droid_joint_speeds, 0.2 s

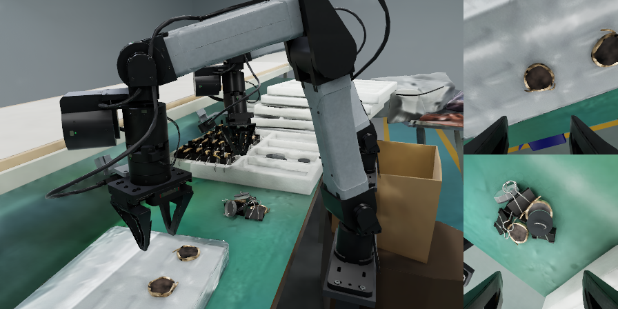R joints 33 117 103 -78 -18 -1, 296 26 133, -18 25 -95, 53 -79 -31, 64. L joints 37 107 91 -75 0 57, 275 441 131, -2 0 -100, -34 -94 0, 50. Camera 1 836 411, 34 -88 -32, -93 -36 -1

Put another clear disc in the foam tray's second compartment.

[0.00, 0.00, -0.11, 0.12, 0.01, 0.01, 0.35, 0.00, 0.00, 0.00, 0.00, 0.00, 0.00, 0.50]
